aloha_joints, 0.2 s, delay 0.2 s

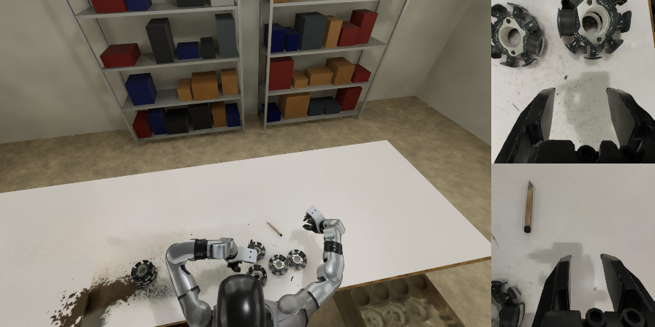R joints -66 -66 39 49 30 30 68, 373 -289 86, 48 41 -77, 64 -77 -1, 28. L joints -112 51 -75 -26 -76 71 -36, 200 21 102, -5 -24 -97, -98 18 1, 46. Camera -101 -18 992, 70 0 -72, -2 -100 -2
[-1.946, 0.887, -1.305, -0.461, -1.323, 1.247, -0.627, 0.56, -1.145, -1.151, 0.680, 0.861, 0.531, 0.521, 1.191, 0.34]

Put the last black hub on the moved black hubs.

[-1.949, 0.918, -1.312, -0.485, -1.298, 1.233, -0.661, 0.57, -1.145, -1.151, 0.680, 0.861, 0.531, 0.521, 1.191, 0.33]
